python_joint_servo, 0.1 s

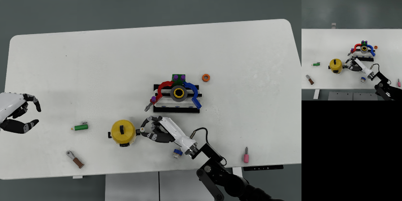R joints 15 -5 31 74 -81 -14 18, 331 56 82, -7 98 18, 100 7 1, 15, tips -41 130 186, -46 167 205, -49 122 152, -69 128 142, -89 134 133. L joints -111 92 38 -99 65 -24 -15, 347 346 219, -2 -65 -76, 99 -13 9, 22, tips 37 99 198, 41 158 210, 44 111 155, 65 115 148, 87 119 142. Camera 158 27 959, 30 0 -95, 0 -100 0
right.servo_j([0.262, -0.080, 0.547, 1.283, -1.419, -0.252, 0.317])
right.gripper.move(0.015)
right.move_thumb(-0.041, 0.130, 0.186)
right.move_index(-0.046, 0.167, 0.205)
right.move_middle(-0.049, 0.122, 0.152)
right.move_ring(-0.069, 0.128, 0.142)
right.move_little(-0.089, 0.134, 0.133)
left.servo_j([-1.939, 1.607, 0.667, -1.729, 1.126, -0.419, -0.253])
left.gripper.move(0.022)
left.move_thumb(0.037, 0.099, 0.198)
left.move_index(0.041, 0.158, 0.210)
left.move_middle(0.044, 0.111, 0.155)
left.move_ring(0.065, 0.115, 0.148)
left.move_little(0.087, 0.119, 0.142)

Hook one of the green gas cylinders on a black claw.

right.gripper.move(0.032)
right.move_middle(-0.049, 0.122, 0.151)
left.gripper.move(0.026)
left.move_thumb(0.037, 0.100, 0.198)
left.move_index(0.041, 0.157, 0.210)
